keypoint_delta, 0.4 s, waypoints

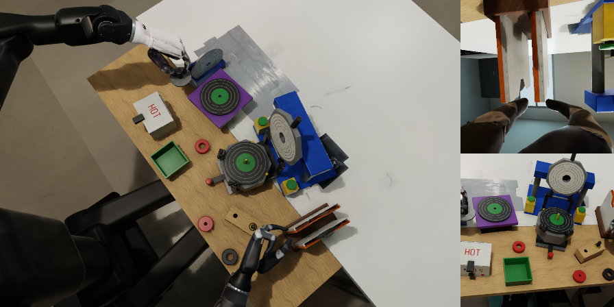R 132 788 19, 89 29 36, -36 -5 93, 18, tips -19 87 180, -20 125 190, -27 87 128, -44 92 126, -64 97 121. L -152 785 456, 15 87 -47, 95 0 30, 17, tips -2 106 163, -4 149 168, 13 111 115, 30 104 112, 46 110 111. Camera 917, -1 96 27, 100 1 0

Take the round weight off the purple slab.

R500500500502500494498499506t500501500i500499500 L476567506482500493515500504
